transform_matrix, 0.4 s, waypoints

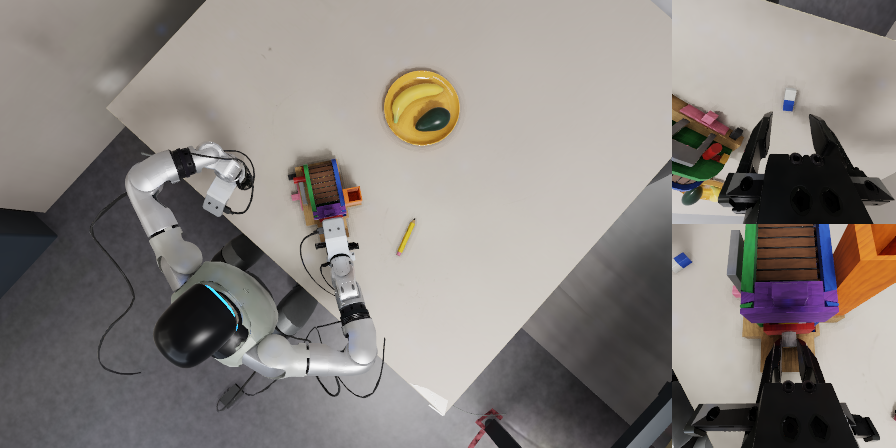R 291 -28 41, 39 60 -70, 83 -55 0, 18. L 210 224 54, -1 1 -100, -19 98 1, 46. Camera 266 -65 1327, 3 3 -100, 71 -70 0
right matrix: 0.389 0.833 0.394 0.291 0.582 -0.554 0.596 -0.028 0.715 -0.002 -0.699 0.041; gripper: 0.018
left matrix: -0.982 -0.191 -0.006 0.210 -0.191 0.982 0.006 0.224 0.004 0.007 -1.000 0.054; gripper: 0.046

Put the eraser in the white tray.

right matrix: 0.390 0.831 0.397 0.296 0.576 -0.557 0.598 -0.021 0.718 -0.004 -0.696 0.043; gripper: 0.000
left matrix: -0.982 -0.190 -0.005 0.210 -0.190 0.982 0.006 0.223 0.004 0.007 -1.000 0.054; gripper: 0.045
